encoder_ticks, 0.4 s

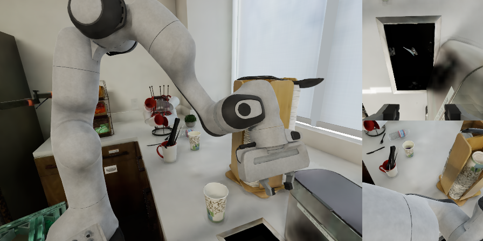R joints 2 13 -42 -130 -25 146 -46, 403 -387 210, -13 -39 -91, 95 -31 0, 46. Camera -19 -571 519, 54 79 -27, 81 -58 -6
2066,2195,1568,565,1759,3714,1529,46

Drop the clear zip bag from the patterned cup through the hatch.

2073,2176,1563,568,1749,3695,1531,48
